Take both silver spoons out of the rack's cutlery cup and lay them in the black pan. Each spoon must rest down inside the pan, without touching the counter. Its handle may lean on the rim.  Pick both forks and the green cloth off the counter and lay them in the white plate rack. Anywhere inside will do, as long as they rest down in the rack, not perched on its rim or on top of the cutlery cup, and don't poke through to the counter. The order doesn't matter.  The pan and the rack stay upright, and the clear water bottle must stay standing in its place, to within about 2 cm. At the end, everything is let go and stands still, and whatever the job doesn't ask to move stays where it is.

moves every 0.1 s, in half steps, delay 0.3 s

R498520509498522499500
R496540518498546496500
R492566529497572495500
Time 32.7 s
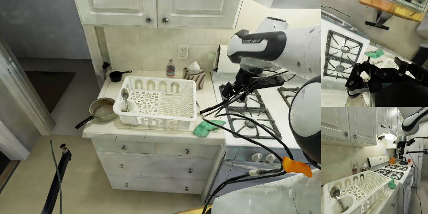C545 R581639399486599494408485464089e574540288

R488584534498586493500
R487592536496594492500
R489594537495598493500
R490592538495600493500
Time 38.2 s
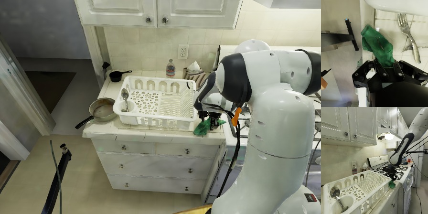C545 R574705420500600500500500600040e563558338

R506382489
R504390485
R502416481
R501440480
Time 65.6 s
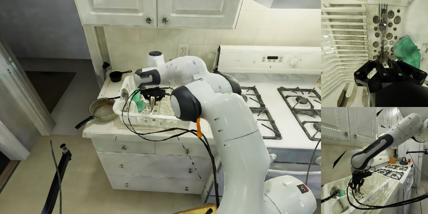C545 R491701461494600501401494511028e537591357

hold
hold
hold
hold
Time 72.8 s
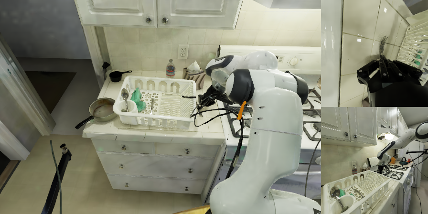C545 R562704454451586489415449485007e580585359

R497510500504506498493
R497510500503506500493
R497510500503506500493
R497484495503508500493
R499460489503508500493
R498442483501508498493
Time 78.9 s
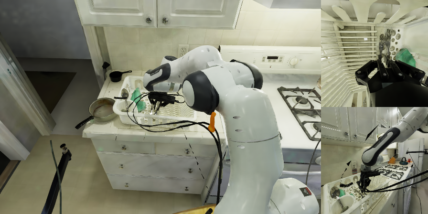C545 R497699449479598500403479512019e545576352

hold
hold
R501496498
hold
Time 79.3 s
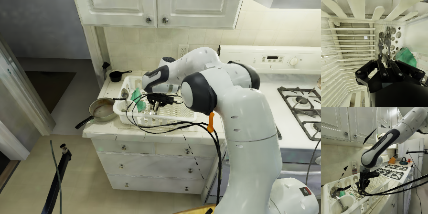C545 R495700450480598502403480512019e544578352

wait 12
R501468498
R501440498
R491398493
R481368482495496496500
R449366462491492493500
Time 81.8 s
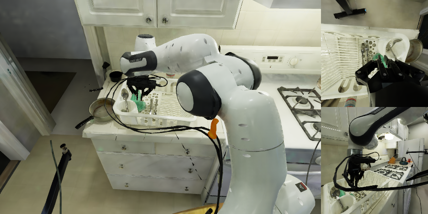C545 R472670438487599495401487502019e538569343

R453516501493494492500
R466514504495496493500
R473510505497498495500
R479508504
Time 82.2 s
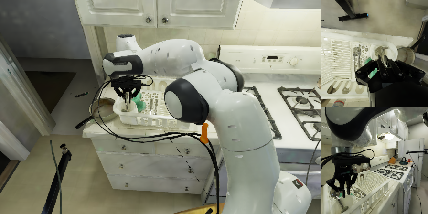C545 R459669433493599491400492497019e531574343

R483508502
R487508500
R490510500
R490508503
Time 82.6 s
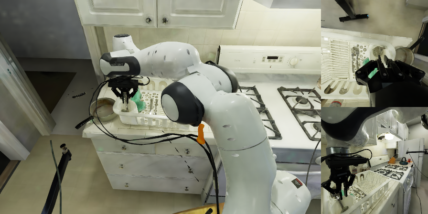C545 R457670433494599490400493496019e529577345

R492506504
R496502505
R502500504
R505498504
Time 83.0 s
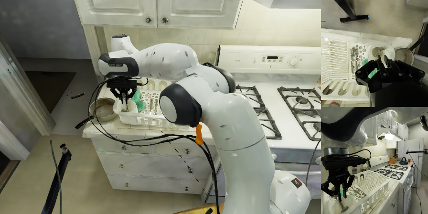C545 R455671433495599489400494496019e528578345

R504496501
R504498498
R501498496
R501500496
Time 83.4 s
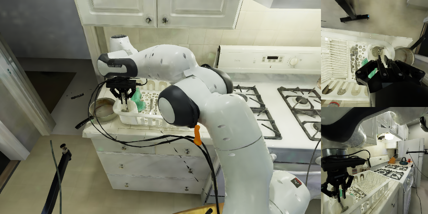C545 R455671434495599489400495496019e527580346

R501500496
R501498496
R502500497
R502500497
R502524494
R500548490
R497570490
R492584494
R491580498
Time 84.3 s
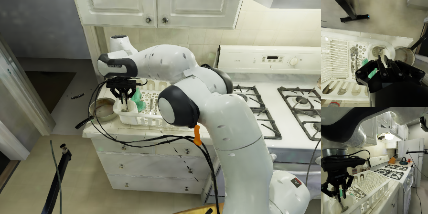C545 R455672433496599489400496496019e527580346

R492570501
R492550504
R491534505
R493526502
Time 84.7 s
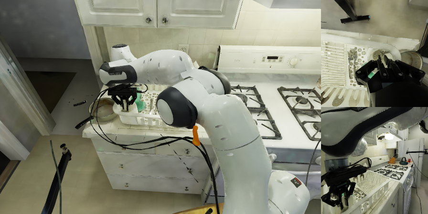C545 R456683431497599487400497496019e526582346

R492528501
R493524502
R492518504
R492510507503500502481
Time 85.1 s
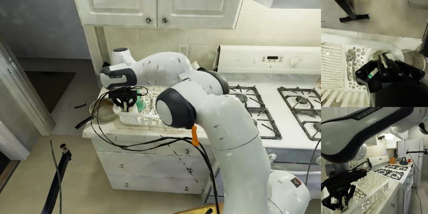C545 R456686431497599488400496496019e526583347

R491506508505500504481
R491506508505500504484
R492506507505500504491
R492506507503500502491
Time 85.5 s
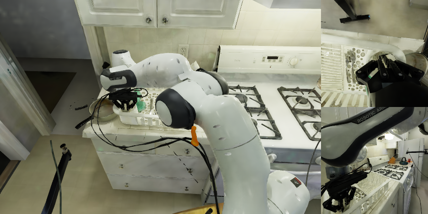C545 R456688430497599488400497496012e526583347

R493506505502500504491
R495504503
R496504505
R498504503
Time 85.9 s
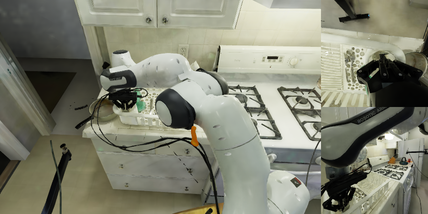C545 R455688431497599489400496496009e526583347

R496504502
R498478499
R498452496
R497414490503500500491
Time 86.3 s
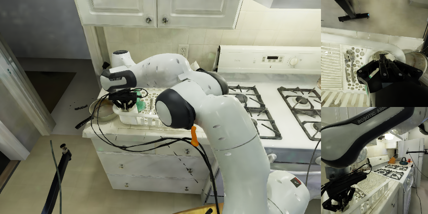C545 R455688431496599489400496496009e526583347

R496378482508502499491
R497358472512504494491
R501352460516506490491
R511376457516506487491
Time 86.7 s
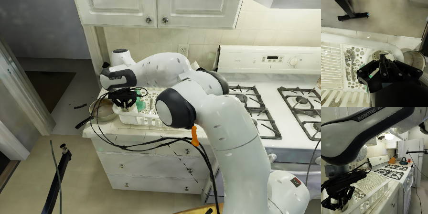C545 R454684432495599491400495496009e526582346

R519402456511506486491
R526432464507506488491
R530452472504506488491
R529464480503504490491
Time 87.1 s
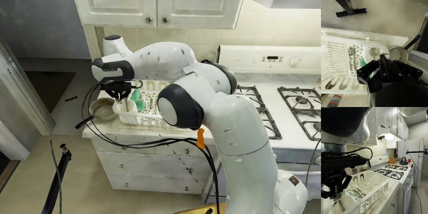C545 R450666430494600500400494497009e527573340

R526470483503504490491
R522476485502504491491
R521480486502504491491
R520482488502502491491
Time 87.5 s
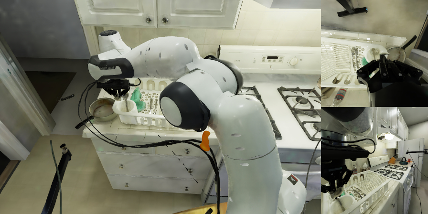C545 R450660427496600503400496498009e528568336

R519482489501502493491
R517482488501502493491
R514482488499502494491
R513486490499502494491
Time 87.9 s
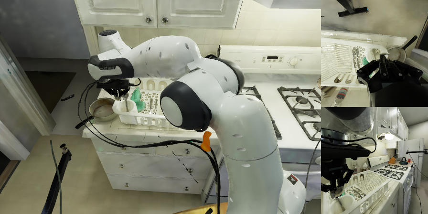C545 R451659427497600503400497498009e528567335

R509492492
R505498497
hold
R500504500
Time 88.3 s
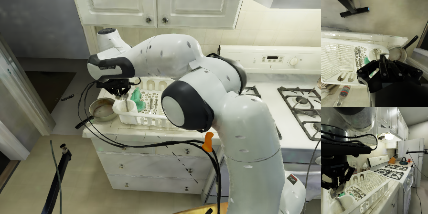C545 R453657426499600504400499499009e529565334

R499504502
R496502502
R496502502
R496502502
